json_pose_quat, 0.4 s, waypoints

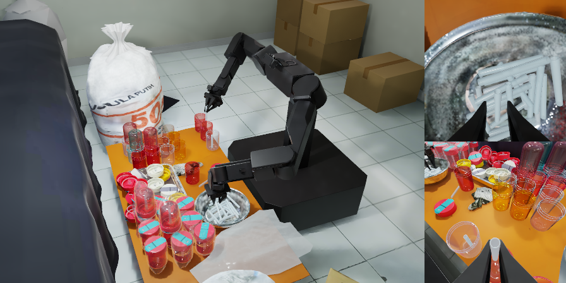R 304 -289 194, 70 55 -46, 62 -79 0, 9. L 457 272 61, 0 -10 -100, -100 6 -1, 25. Camera 920 1478 1268, -28 -77 -56, -94 35 0
{"right": {"position": [0.304, -0.289, 0.194], "rotation": [0.168, -0.808, -0.280, -0.491], "gripper": 0.009}, "left": {"position": [0.457, 0.272, 0.061], "rotation": [0.033, 0.685, -0.727, 0.036], "gripper": 0.025}}

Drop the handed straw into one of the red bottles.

{"right": {"position": [0.304, -0.290, 0.166], "rotation": [0.168, -0.808, -0.282, -0.490], "gripper": 0.007}, "left": {"position": [0.455, 0.269, 0.048], "rotation": [0.037, 0.686, -0.726, 0.035]}}
